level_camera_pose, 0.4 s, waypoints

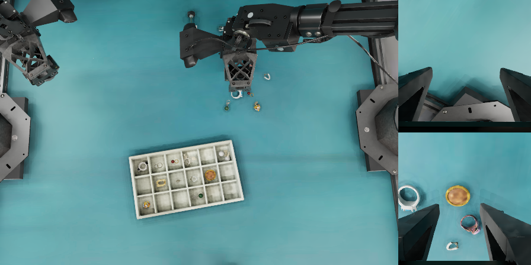R 83 760 302, 1 100 -1, -3 1 100, 36. L -328 685 283, -1 100 -1, 61 0 -80, 63. Camera 794, 0 98 20, 100 0 0
R521690326501600499497501600036 L418671321499600499561500420063

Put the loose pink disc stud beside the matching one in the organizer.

R520696325502600500497500600035
